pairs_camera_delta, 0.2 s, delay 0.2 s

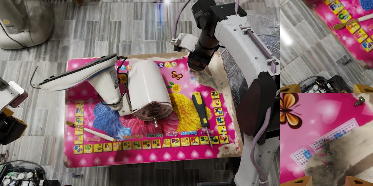R 199 -108 742, 0 32 95, 47 -84 28, 26. L -303 64 513, 21 6 98, 80 56 -21, 40. Camera 739, 0 -33 -94

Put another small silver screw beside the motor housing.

R: position x=-3 y=+2 z=+12 rotation rx=-0.9 ry=+0.2 rz=-1.1 grip=-1 | L: rotation rx=+0.1 ry=+0.1 rz=+0.0 grip=-1
